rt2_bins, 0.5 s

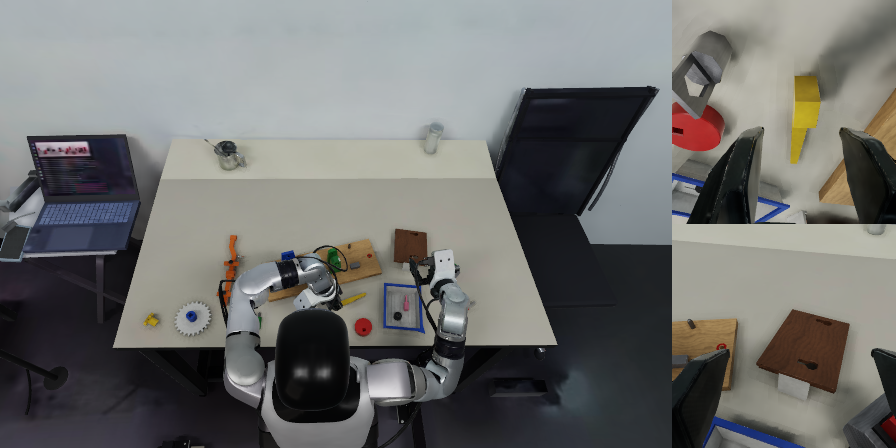R 339 -278 170, 90 18 -39, 20 -98 0, 78. L 266 -41 56, 12 -23 -96, 90 44 0, 40. Camera -180 -18 1068, 57 -2 -82, 0 -100 2

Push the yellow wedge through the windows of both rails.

0 128 128 128 128 128 128 1 132 125 110 131 127 128 128
